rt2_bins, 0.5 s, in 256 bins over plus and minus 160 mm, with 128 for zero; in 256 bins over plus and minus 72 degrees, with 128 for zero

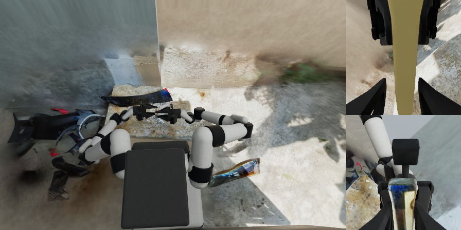R 321 35 238, -1 100 0, 67 0 74, 24. L 365 46 204, 0 -100 0, -66 0 -75, 35. Camera -180 -23 1201, 46 -3 -89, -4 -100 1

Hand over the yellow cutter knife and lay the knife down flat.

0 128 128 128 128 128 128 255 128 128 127 128 128 129 255
